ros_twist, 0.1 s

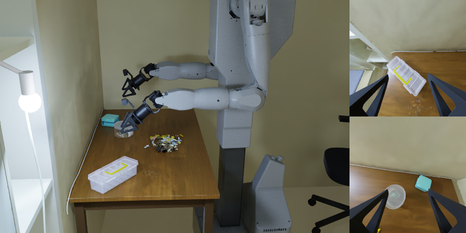R 603 -277 256, 78 -6 -62, 4 -99 14, 89. L 593 284 245, 78 9 -62, 0 -99 -13, 89. Base. Camera 515 1893 885, -9 -93 -34, -100 10 0

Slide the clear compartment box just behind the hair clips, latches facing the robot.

right_twist: {linear: {x: 0.000, y: 0.000, z: 0.000}, angular: {x: 0.00, y: 0.00, z: 0.00}}
right_gripper: {position: 0.089}
left_twist: {linear: {x: 0.000, y: 0.000, z: 0.000}, angular: {x: 0.00, y: 0.00, z: 0.00}}
left_gripper: {position: 0.089}
cmd_vel: {linear: {x: 0.039, y: -0.030}, angular: {z: 0.00}}
